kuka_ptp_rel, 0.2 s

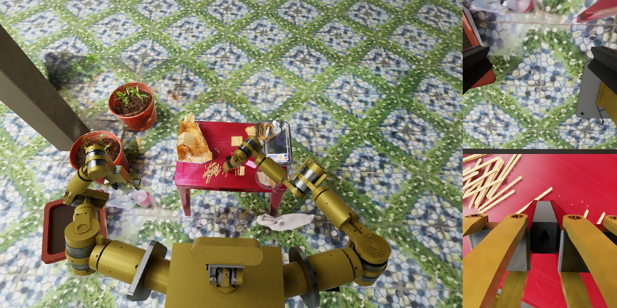R joints -25 99 45 -40 29 81 23, 516 12 18, 27 15 -95, 47 -88 -1, 0. L joints 34 48 -63 -115 -78 136 -70, 345 495 119, 0 2 -100, 2 -100 -2, 91. Camera -87 -4 1323, 47 0 -88, 3 -100 2

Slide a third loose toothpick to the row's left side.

R: PTP_REL {A1 -0.07, A2 -0.80, A3 -0.04, A4 -0.60, A5 0.44, A6 0.15, A7 -0.34}
R: GRIP(0.4)
